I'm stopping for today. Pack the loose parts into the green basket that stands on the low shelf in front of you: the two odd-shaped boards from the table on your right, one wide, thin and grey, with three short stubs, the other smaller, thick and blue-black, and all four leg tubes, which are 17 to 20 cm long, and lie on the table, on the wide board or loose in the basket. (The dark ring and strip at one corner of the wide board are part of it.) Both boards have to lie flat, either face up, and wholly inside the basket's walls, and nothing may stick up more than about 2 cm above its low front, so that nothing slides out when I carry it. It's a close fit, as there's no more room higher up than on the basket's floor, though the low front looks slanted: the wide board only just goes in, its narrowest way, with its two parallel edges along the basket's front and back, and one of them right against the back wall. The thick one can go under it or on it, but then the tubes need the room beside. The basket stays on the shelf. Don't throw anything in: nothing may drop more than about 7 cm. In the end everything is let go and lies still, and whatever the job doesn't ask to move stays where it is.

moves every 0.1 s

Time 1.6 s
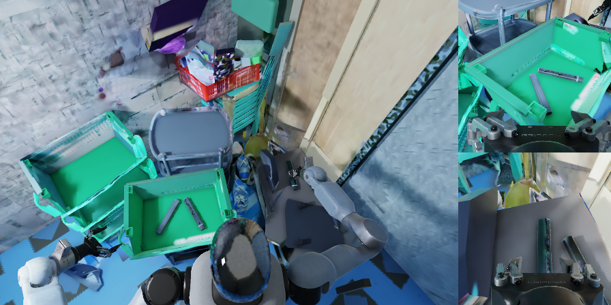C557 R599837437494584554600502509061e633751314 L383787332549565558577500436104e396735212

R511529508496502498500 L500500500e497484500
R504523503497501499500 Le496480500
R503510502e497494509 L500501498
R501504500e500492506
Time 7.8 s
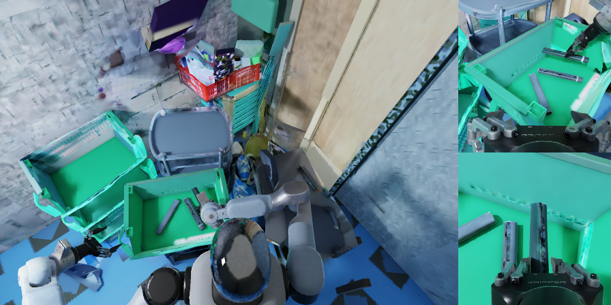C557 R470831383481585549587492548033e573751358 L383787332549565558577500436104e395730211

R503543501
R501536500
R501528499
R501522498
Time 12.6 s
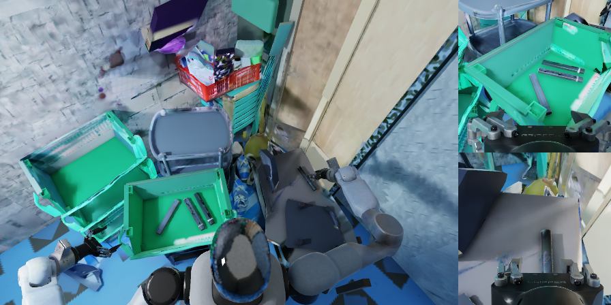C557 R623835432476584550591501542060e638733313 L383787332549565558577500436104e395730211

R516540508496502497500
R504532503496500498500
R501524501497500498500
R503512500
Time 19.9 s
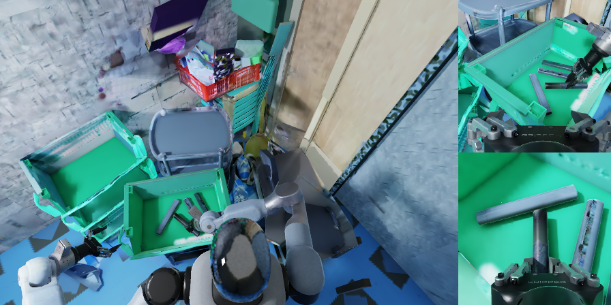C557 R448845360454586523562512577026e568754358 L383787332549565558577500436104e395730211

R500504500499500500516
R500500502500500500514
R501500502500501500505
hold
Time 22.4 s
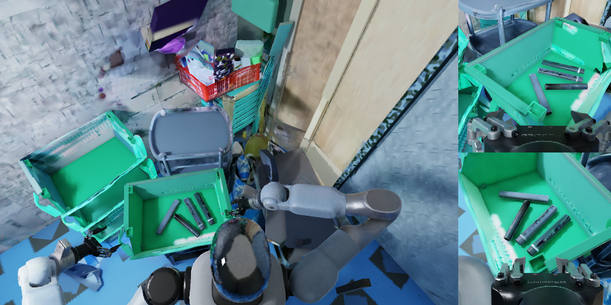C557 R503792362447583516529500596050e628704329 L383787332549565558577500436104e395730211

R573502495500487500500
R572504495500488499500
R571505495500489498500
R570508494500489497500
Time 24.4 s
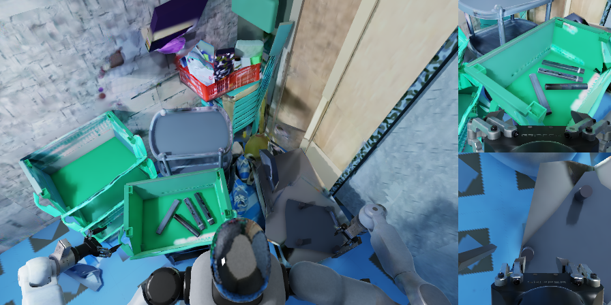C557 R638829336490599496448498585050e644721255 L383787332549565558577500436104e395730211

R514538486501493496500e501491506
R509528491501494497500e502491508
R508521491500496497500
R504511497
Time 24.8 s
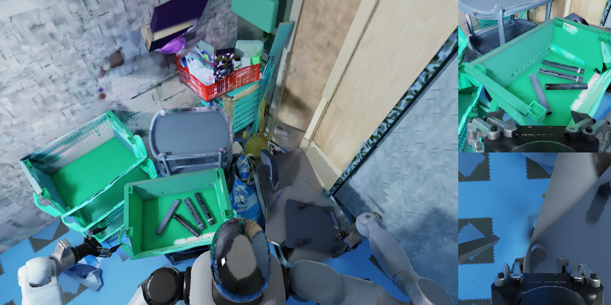C557 R643841332495600497441499580050e644719257 L383787332549565558577500436104e395730211

R501504497
hold
hold
R500510500
R500520500
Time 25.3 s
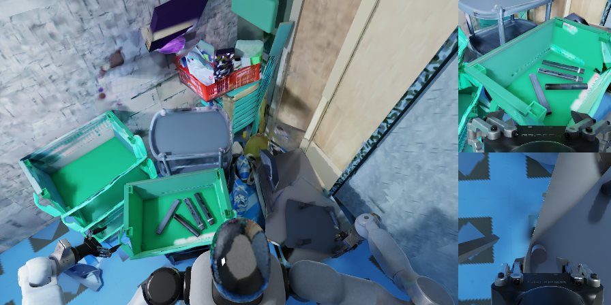C557 R643844332495600498440499580050e645719259 L383787332549565558577500436104e395730211

R500526498
R501527497
R501523497
R502519497
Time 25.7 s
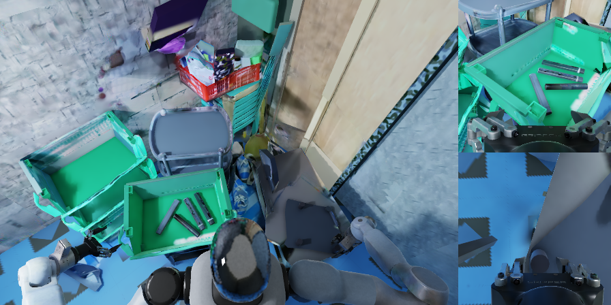C557 R642853332495600497440499580050e646719265 L383787332549565558577500436104e395730211

R502511499500500500460
R501504498500500500460
R501501499500500500461
R501500499499500500473
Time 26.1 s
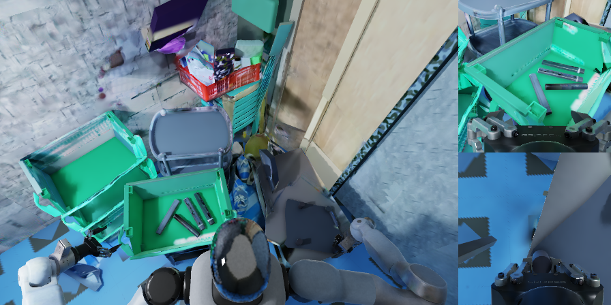C557 R643855331495600497441499580028e646719267 L383787332549565558577500436104e395730211

R500500500499500500473
R500500500500500500473
hold
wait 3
R500492500
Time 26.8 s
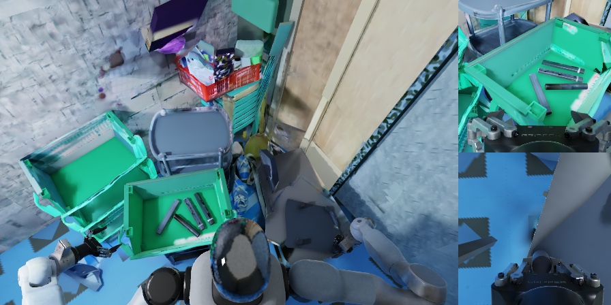C557 R643855331495600497440500580028e646719267 L383787332549565558577500436104e395730211

R499485500
R497479503
R494477506
R495480506
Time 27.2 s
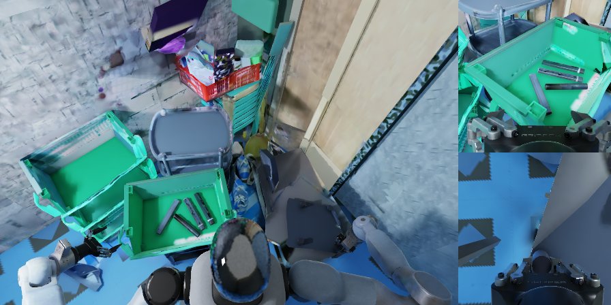C557 R643848330496600496441501580028e645719261 L383787332549565558577500436104e395730211

R495483506
R496489504
R497495504
R498498502e500496503
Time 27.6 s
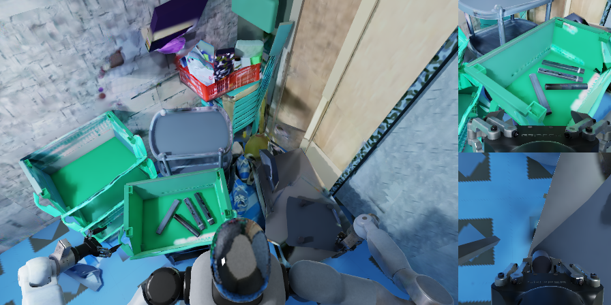C557 R642845331496600497441500580028e645719259 L383787332549565558577500436104e395730211

R498499503e500496503
R498499503
R498499502
hold
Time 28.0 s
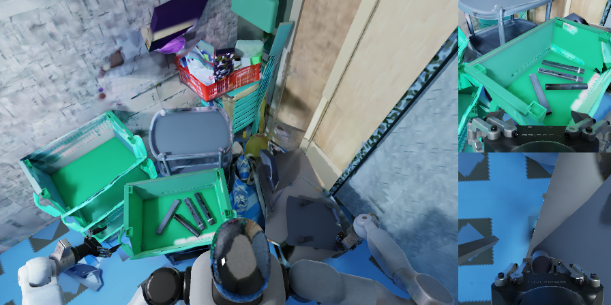C557 R642844332495600497441500580028e645718260 L383787332549565558577500436104e395730211

hold
hold
hold
hold
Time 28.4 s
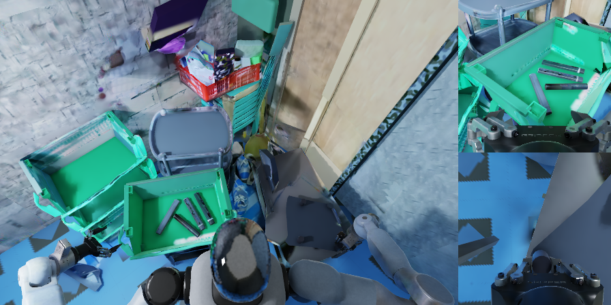C557 R642844331495600497441499580028e645718260 L383787332549565558577500436104e395730211

hold
R497487501
R495475502500499500490
R491456505501498500490
R487444506501497500490
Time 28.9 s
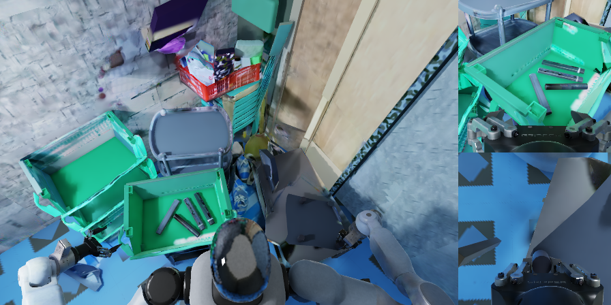C557 R639832331495600496440500580028e643717254 L383787332549565558577500436104e395730211

R484438508501496500490e495489484
R481437508501496499490e496485490
R473443507501495499490
R465448507501494499490
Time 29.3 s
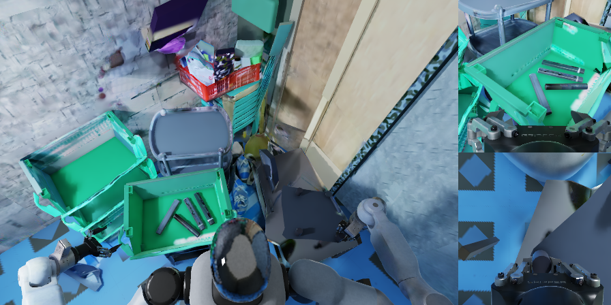C557 R630808334495600496435500576028e642714251 L383787332549565558577500436104e395730211

R453457509501493500490e502490512
R447463513501493500490e505489522
R442474509499493499490
R440481510500493499490
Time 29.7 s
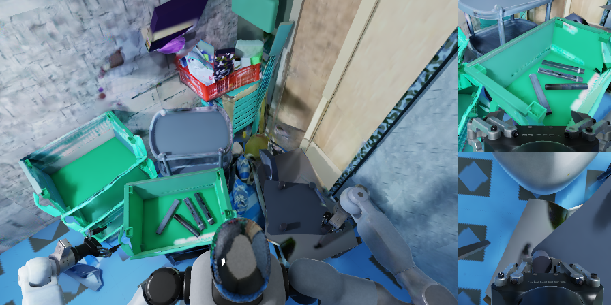C557 R608794339496600496429500571028e644712259 L383787332549565558577500436104e395730211

R436485508500493500490
R437487506500493500490
R435490504499494499490
R428491503499494500490e482430565
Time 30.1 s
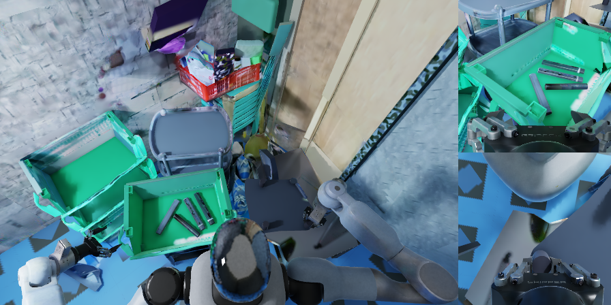C557 R591789342497600496425500566028e646709273 L383787332549565558577500436104e395730211

R413493502499494500490e463401578
R400495502498491499490e447396597
R387501498497489500490e435412609
R388506493496489500490e429435606
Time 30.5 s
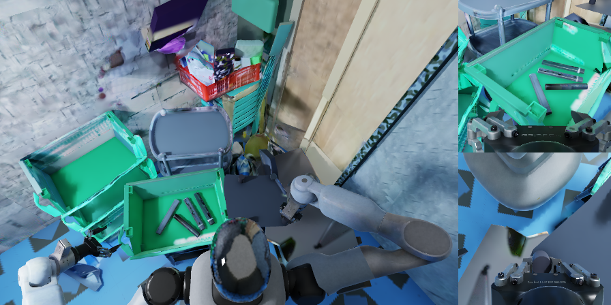C557 R566785345496600497425499566028e633677295 L383787332549565558577500436104e395730211

R407507490497491500490e433462586
R430503495498495500490
R437499501499497500490
R436499502
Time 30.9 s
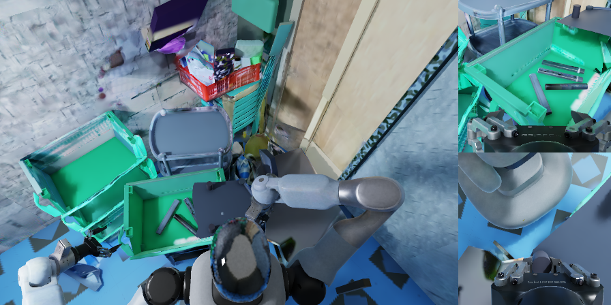C557 R532786342497600492419502559028e608665324 L383787332549565558577500436104e395730211

R435499502500498500490
R434498502500497500490
R433498503
R433498503500498500490e445512530
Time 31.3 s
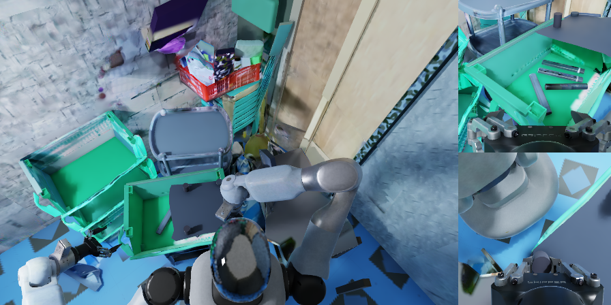C557 R506786342498600491417503556028e582663338 L383787332549565558577500436104e395730211

R434500504499498500490e447519528
R434503504499498501490
R452518507497499500490
R470531510495500499490
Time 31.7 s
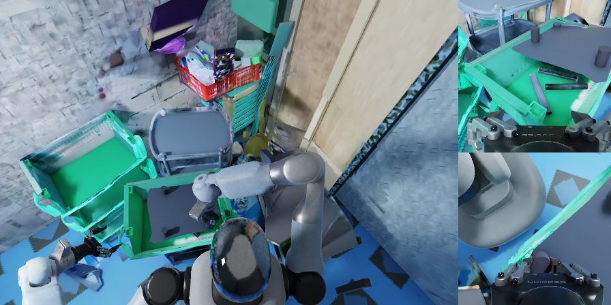C557 R481791343498599487415506552028e560672350 L383787332549565558577500436104e395730211

R488540513494501498490e486546527
R495542513494501499490e496551527
R497541509494502499490
R499539509495501498490
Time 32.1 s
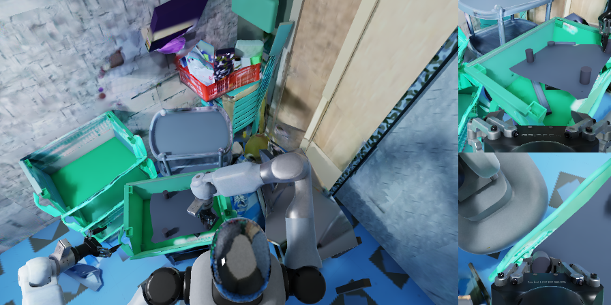C557 R479806346500598480415511552028e556687358 L383787332549565558577500436104e395730211

R499530508496500499490e500540514
R500522508497501499490e506539513
R497510504
R498503502
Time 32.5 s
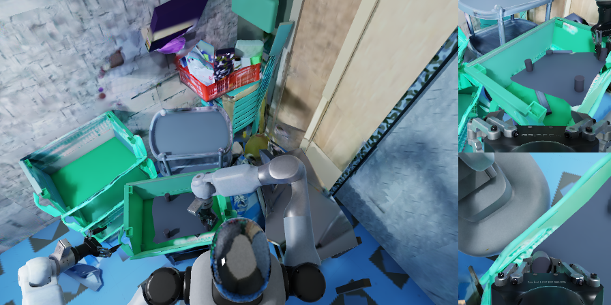C557 R478815348501597475416514552028e556700362 L383787332549565558577500436104e395730211

R499499502
R500500502
R501500502
R501500502
R501500502
hold
R500501503
R499503505
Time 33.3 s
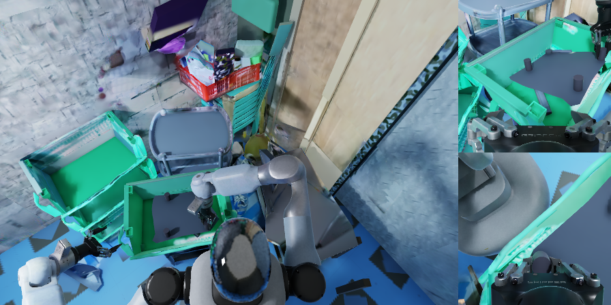C557 R478815348501597475416514552028e556700362 L383787332549565558577500436104e395730211

R499504506e505516504
R499504505e506520505
R497503502499500501490
R497503503
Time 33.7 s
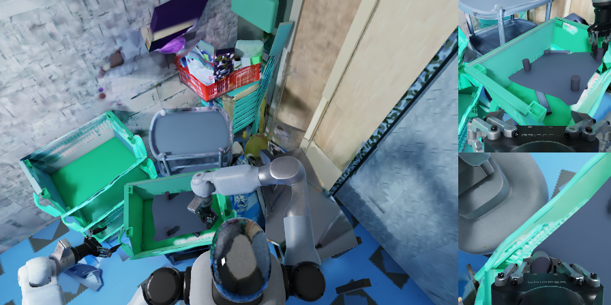C557 R478817351501597475416514552028e558706364 L383787332549565558577500436104e395730211

R499503503
R499503503e502513502
R499505503e503515502
R498505503500499500490
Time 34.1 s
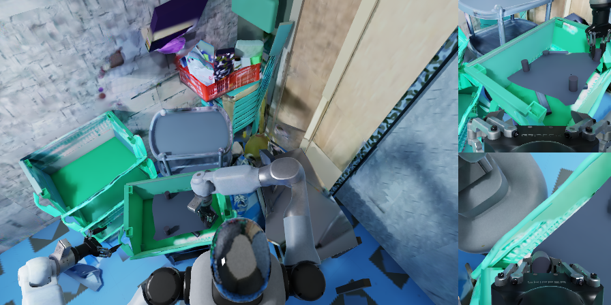C557 R477818352501597476415514551028e558709364 L383787332549565558577500436104e395730211

R499504504
R499504503
R499505503e502512501
R499504502e503512502
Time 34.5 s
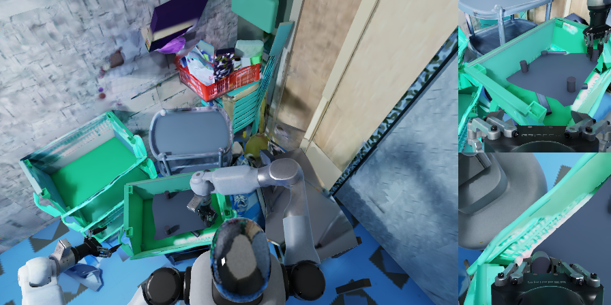C557 R477820354502597476415514550028e558712364 L383787332549565558577500436104e395730211

R498504499
R499505500501500501490
R500506501
R501507500
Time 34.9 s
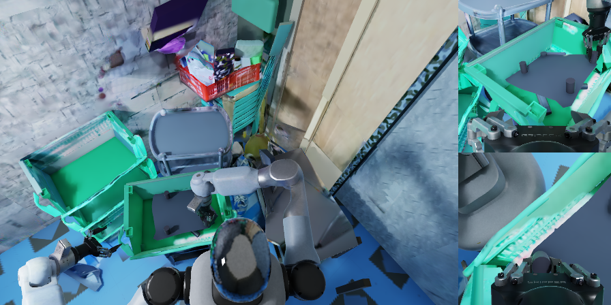C557 R477821354501597477415513551028e558713365 L383787332549565558577500436104e395730211

R501507500
R500507500501500501490e503510501
R500507500e504511501
R499506499501500500490
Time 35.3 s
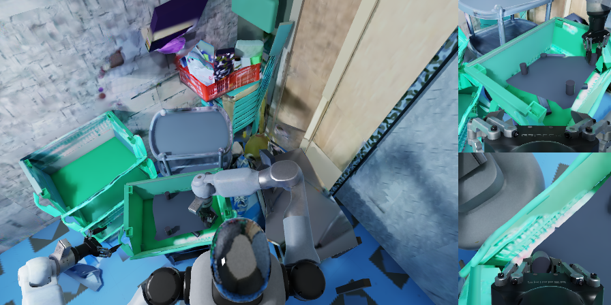C557 R477824354501598478415512551028e559717365 L383787332549565558577500436104e395730211

R499505499
R499505499501500500490
R500503500
Re503505500
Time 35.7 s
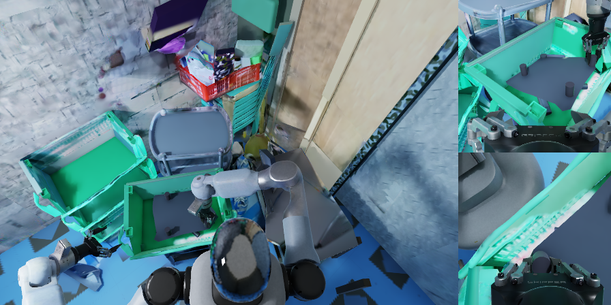C557 R477825354501598479415512551028e559717365 L383787332549565558577500436104e395730211

Re503505500
hold
hold
hold
R500503500502500501490
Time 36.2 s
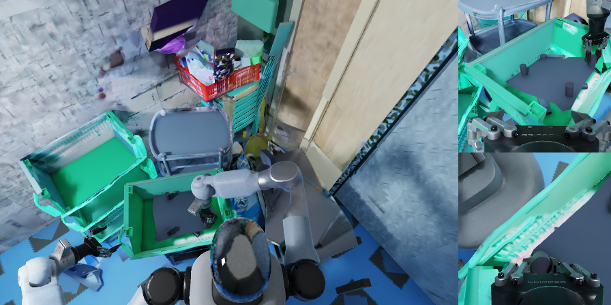C557 R477826354501598479415511551028e559719365 L383787332549565558577500436104e395730211

R500505500503500501490
R501506499503500501490
R501507499503500501490
R501505500
